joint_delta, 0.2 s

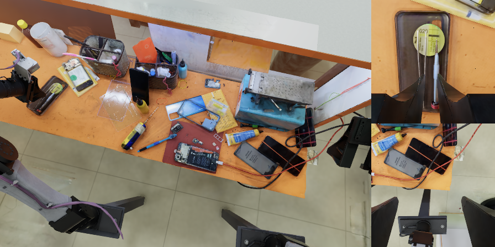R joints -12 84 111 -86 -6 -9, 275 -356 326, 51 0 -86, -1 -100 0, 87. L joints 43 130 106 -46 32 62, 409 610 59, 57 -18 -80, -39 -92 -7, 16. Camera 154 1 774, 28 4 -96, 15 -99 0

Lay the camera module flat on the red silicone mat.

L499486494506498500499
